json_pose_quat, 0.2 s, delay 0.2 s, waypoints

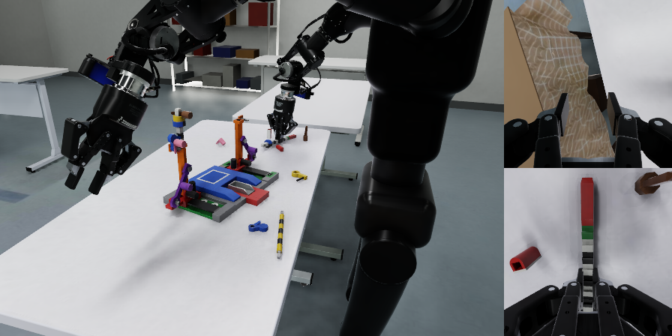R 419 -346 18, 12 1 -99, -92 38 -11, 13. L 478 518 209, 23 53 -81, -17 -80 -57, 42. Camera 28 912 470, 34 -85 -40, -93 -37 0
{"right": {"position": [0.419, -0.346, 0.018], "rotation": [0.053, -0.555, 0.830, -0.031], "gripper": 0.013}, "left": {"position": [0.478, 0.518, 0.209], "rotation": [0.292, -0.945, 0.118, -0.086], "gripper": 0.042}}

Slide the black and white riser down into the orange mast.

{"right": {"position": [0.418, -0.346, 0.028], "rotation": [0.054, -0.554, 0.830, -0.029], "gripper": 0.000}, "left": {"position": [0.475, 0.506, 0.212], "gripper": 0.043}}
